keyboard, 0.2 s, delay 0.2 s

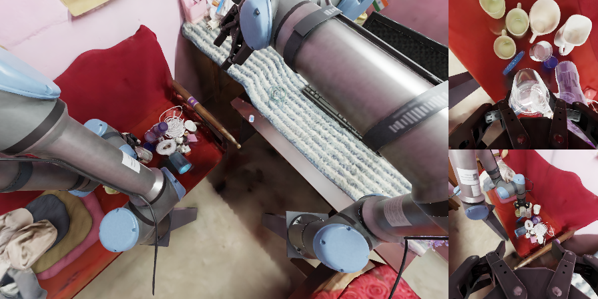R -27 397 394, -65 73 -20, -22 6 97, 85. L -456 849 250, 1 100 1, -20 -1 98, 67. Camera 1074, -3 95 30, 100 3 0

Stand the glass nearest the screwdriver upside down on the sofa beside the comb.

L> x41
